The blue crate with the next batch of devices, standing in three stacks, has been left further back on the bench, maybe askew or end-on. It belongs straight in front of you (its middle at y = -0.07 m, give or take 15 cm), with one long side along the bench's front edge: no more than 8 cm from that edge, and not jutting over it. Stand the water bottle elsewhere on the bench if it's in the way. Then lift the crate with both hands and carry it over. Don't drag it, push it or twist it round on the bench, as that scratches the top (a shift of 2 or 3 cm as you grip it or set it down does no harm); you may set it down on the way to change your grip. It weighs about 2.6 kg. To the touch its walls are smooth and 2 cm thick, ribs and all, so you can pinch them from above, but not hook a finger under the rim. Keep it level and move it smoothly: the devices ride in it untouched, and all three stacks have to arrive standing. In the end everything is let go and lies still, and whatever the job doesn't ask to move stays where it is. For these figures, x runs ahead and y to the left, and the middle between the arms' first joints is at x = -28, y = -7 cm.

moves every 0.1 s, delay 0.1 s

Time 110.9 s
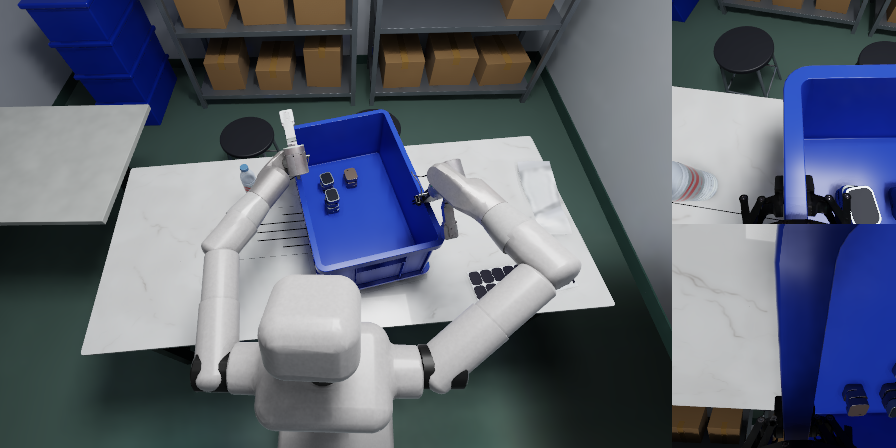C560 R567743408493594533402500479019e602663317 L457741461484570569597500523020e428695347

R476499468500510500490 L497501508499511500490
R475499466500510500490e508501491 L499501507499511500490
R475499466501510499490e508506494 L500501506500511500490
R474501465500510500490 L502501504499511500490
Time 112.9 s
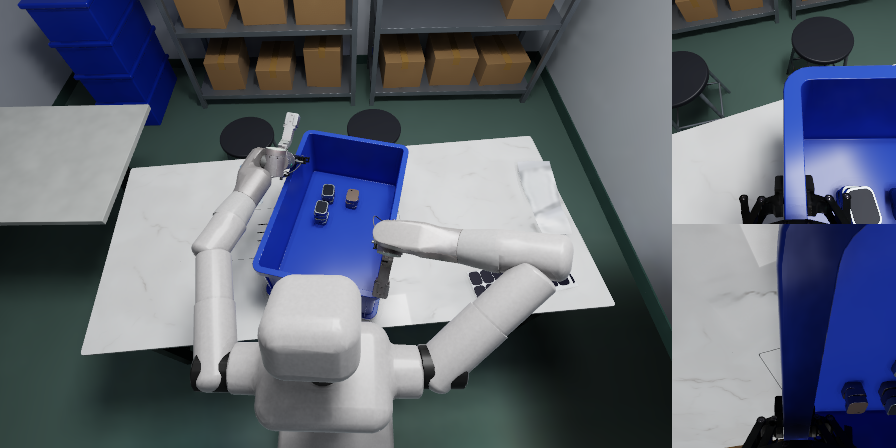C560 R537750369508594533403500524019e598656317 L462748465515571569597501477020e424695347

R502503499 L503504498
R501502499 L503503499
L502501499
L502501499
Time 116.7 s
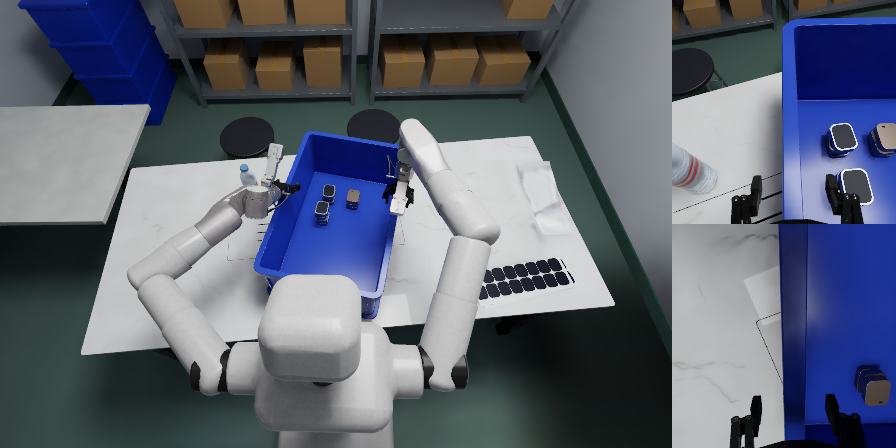C560 R548747411499600496403500524058e571668340 L455743431518565574597500477060e386699328

R500515503499500500493 L499515495500500500492
R500509502500500500460 L499509497500500500460
R499504500500500500460 L500505498499500501460
R499501499499500500462 L500501500500500501460
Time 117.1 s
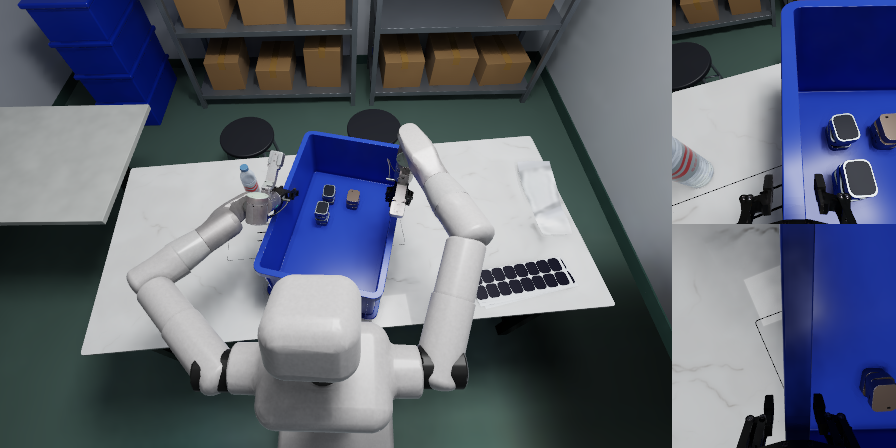C560 R548751412499600495403500524029e570671342 L454748430518565573597500476031e385700327

R500501499499500500480 L500500500500500500478
R500501500500499500481 L501500500500501500481
R500501499500499500481 L501500500500501500481
L501500500500500500482
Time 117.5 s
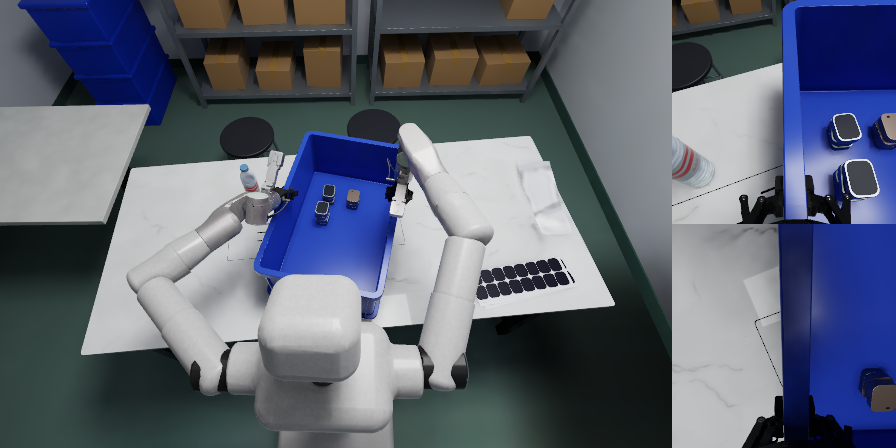C560 R548751412499600495403500524019e569671342 L454748430518565573597500476019e385700327

hold
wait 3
R500495499 L501495500
R500490499 L501489500
R499484501 L500483501
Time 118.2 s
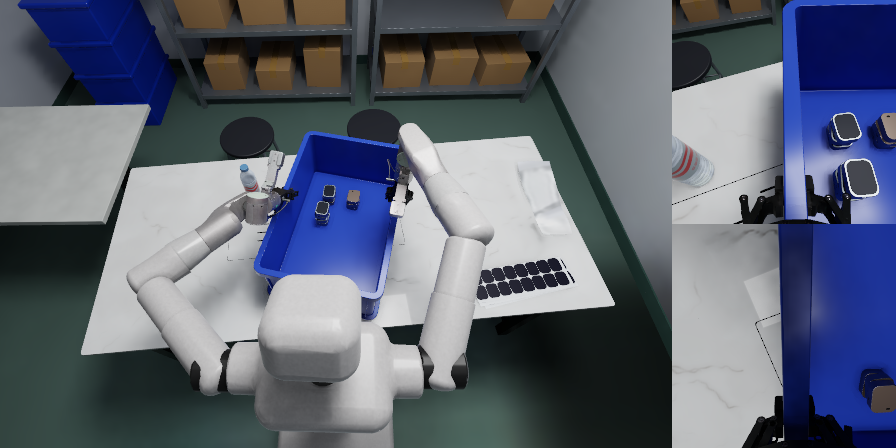C560 R548751412499600494403500524019e569671342 L454748429518566573597500476019e385700327

R499479503 L500477503
R499477505 L500473505
R498476507 L499470506504499500490
R498481507 L499475506504499500490
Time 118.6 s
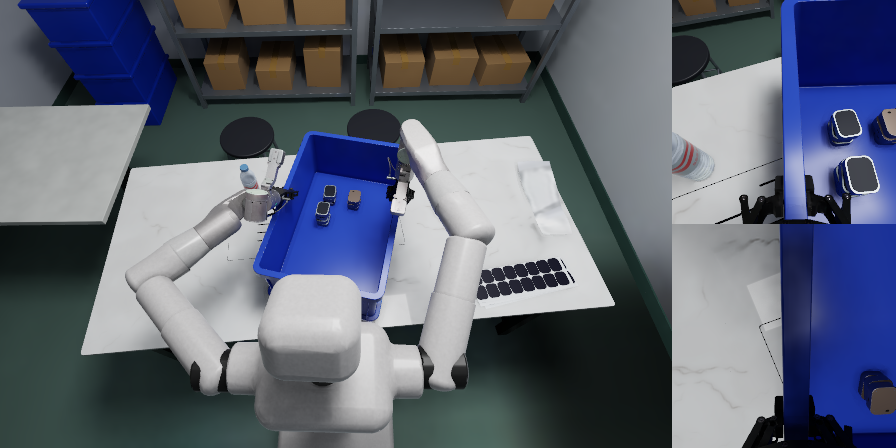C560 R549747410499600492403501523019e569669341 L454746428518568571597500476020e385699327

R498487506 L499481506504500500490
R498491505 L499485506503500499490
R498491505 L499486506503500499490
R498491505 L499485506503499499490
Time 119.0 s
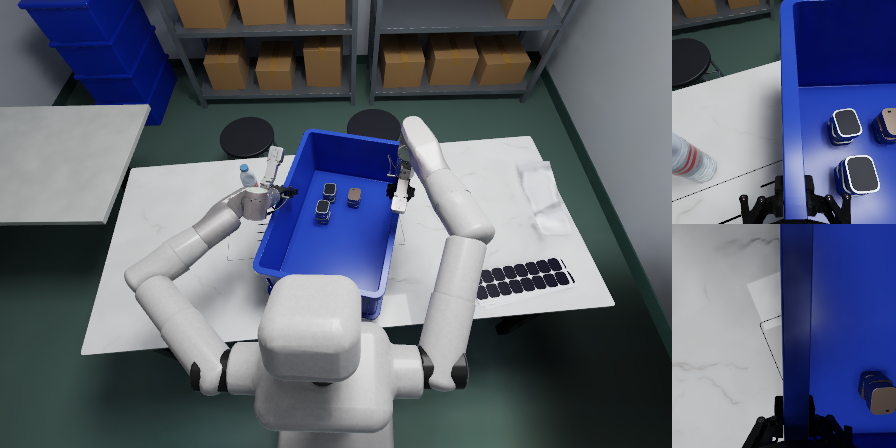C560 R549745411499600493403501523019e569669341 L454744428518568571597500476020e385698327

R498491505 L499485506504499500490
R498493504 L499488505503499500490
R499496503 L500492503
R499498501 L500496502
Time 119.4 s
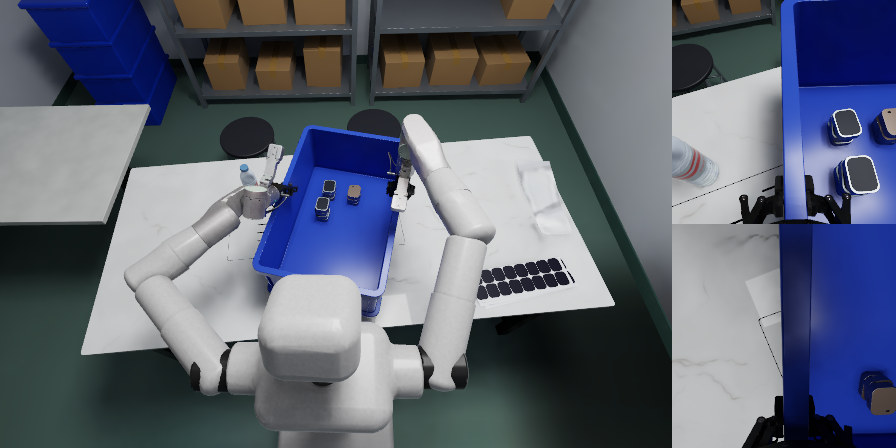C560 R548743412499600494403500523019e569668341 L454741429518567572597500476020e385697327

L500497501
hold
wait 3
R499501496500502500490 L501499503500502499490
R499501493500504500490 L502499505500504499490
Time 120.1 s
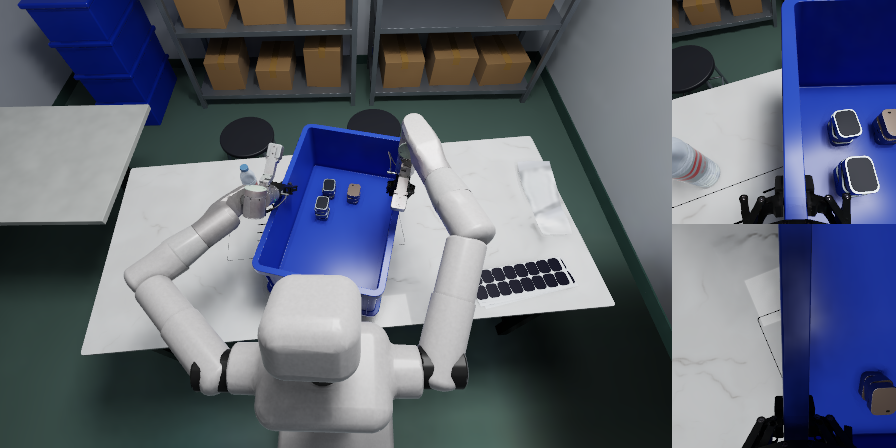C560 R548743412499600495403500524019e569667341 L454741429518566573597500476019e385697327

R499500489500506500490 L502500508500506500490
R499500486500507500490 L504500509500507500490
R498500481500509500490 L506501511500509500490
R498500478500510500490 L507501513500511500490
